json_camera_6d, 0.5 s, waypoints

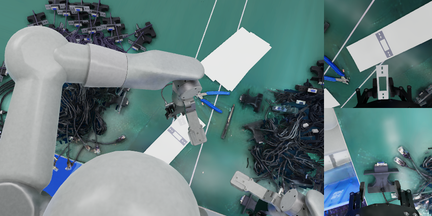R 292 303 920, -14 27 95, 52 -80 30, 57. L 56 18 974, 0 36 93, -93 35 -13, 22. Camera 1044, 0 -36 -93
{"right": {"position": [0.292, 0.303, 0.920], "rotation": [-0.841, -0.540, 0.024, 0.522, -0.799, 0.300], "gripper": 0.057}, "left": {"position": [0.056, 0.018, 0.974], "rotation": [0.373, 0.867, -0.331, -0.928, 0.348, -0.133], "gripper": 0.022}}

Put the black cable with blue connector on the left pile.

{"right": {"position": [0.296, 0.306, 0.920], "rotation": [-0.841, -0.541, 0.022, 0.521, -0.798, 0.303], "gripper": 0.058}, "left": {"position": [0.053, 0.018, 0.973], "rotation": [0.371, 0.868, -0.330, -0.929, 0.346, -0.133], "gripper": 0.010}}
